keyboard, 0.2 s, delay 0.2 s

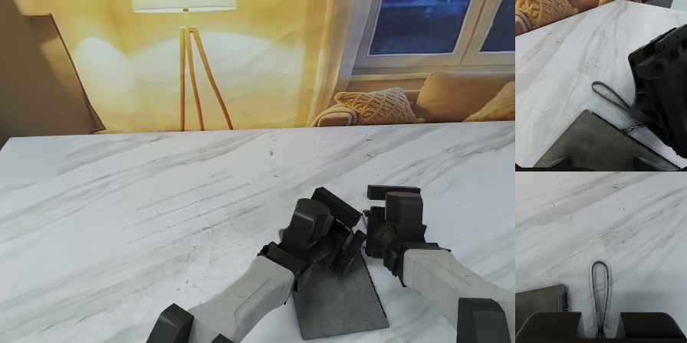R 245 683 459, 5 64 77, 100 1 -7, 5. L 157 674 450, 64 46 61, 68 2 -73, 74. Camera 696, -1 70 71, 100 2 0

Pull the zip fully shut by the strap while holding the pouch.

R> d4 s21 k2 q1 x5
